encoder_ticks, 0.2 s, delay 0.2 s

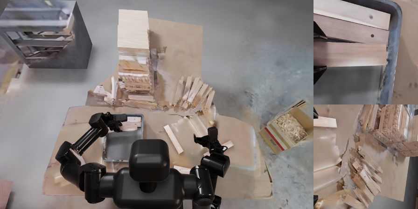R joints 26 -8 -25 -153 11 68 52, 361 -320 260, 79 25 -56, 30 -96 -1, 107. L joints -29 50 -50 -94 -4 35 -64, 445 242 76, 5 -34 -94, -99 -13 0, 41. Camera -89 -27 1428, 48 0 -88, 2 -100 1
2341,1957,1762,307,2173,2826,2635,107,1717,2617,1478,973,2002,2444,1324,41

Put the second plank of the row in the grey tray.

2341,1957,1762,307,2173,2826,2635,107,1704,2607,1454,980,1983,2406,1306,27
